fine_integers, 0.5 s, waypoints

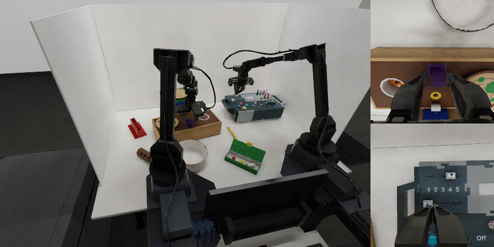R 539 -213 145, 33 0 -94, -5 -100 -2, 0. L 343 134 119, 1 0 -100, -13 99 0, 40. Camera -402 323 664, 79 -17 -59, -21 -98 0
53892,-21302,14532,-30886,883,-5255,0,34268,13447,11877,-2109,31293,-45,3985

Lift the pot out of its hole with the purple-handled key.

53869,-21300,14490,-30884,904,-5243,0,34294,13495,11940,-2176,31278,-37,0
